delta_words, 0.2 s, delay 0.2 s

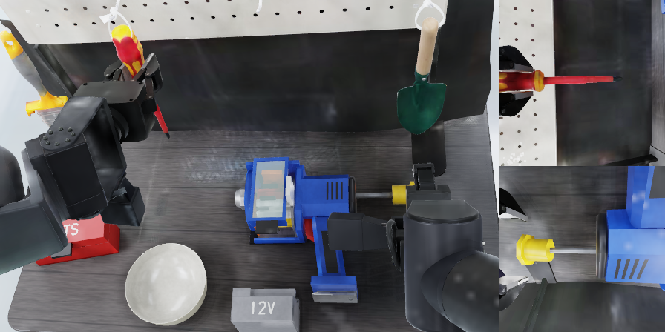R 103 812 418, 7 71 70, 5 -71 70, 68. L -250 550 500, 11 35 93, -99 -1 12, 24. Camera 856, -16 84 52, 98 19 0

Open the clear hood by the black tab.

R left 16 up 41 near 39 tipaway 1 tipleft 2 open 1 L left 6 up 5 near 40 tipaway 1 tipright 1 close 24
